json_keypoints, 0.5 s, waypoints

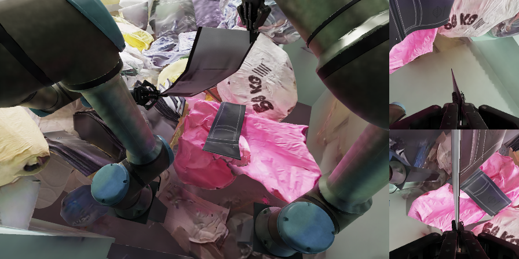R 478 -74 558, -17 -22 -96, 79 55 -27, 3. L 398 234 326, 33 -94 -9, 80 23 56, 3. Camera -89 -19 867, 52 14 -84, 21 -98 -3
{"right": {"points": [497.9, -47.0, 672.7, 468.4, -80.2, 560.6, 487.0, -67.5, 554.4]}, "left": {"points": [358.4, 347.0, 336.1, 407.5, 236.9, 332.0, 388.7, 231.5, 319.0]}}

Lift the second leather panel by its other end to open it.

{"right": {"points": [498.7, -46.8, 674.9, 472.0, -79.0, 562.0, 487.9, -68.0, 556.8]}, "left": {"points": [344.5, 340.9, 327.7, 395.7, 231.9, 324.2, 379.1, 226.3, 314.6]}}
